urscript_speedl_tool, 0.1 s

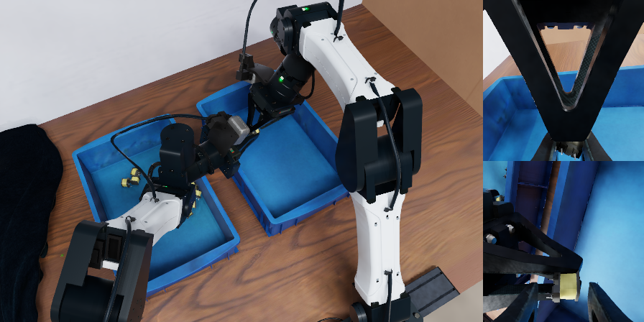R 28 662 504, -46 87 -17, 66 46 59, 29. L 15 688 497, 78 14 61, 59 16 -79, 15. Camera 834, 0 85 53, 100 0 0

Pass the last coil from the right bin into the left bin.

speedl(in_tool([-0.007, 0.014, -0.053, 0.01, -0.01, 0.04]), a=5) # right
rq_move(172) # right
speedl(in_tool([-0.020, -0.019, -0.043, 0.08, -0.08, 0.02]), a=5) # left
rq_move(230) # left
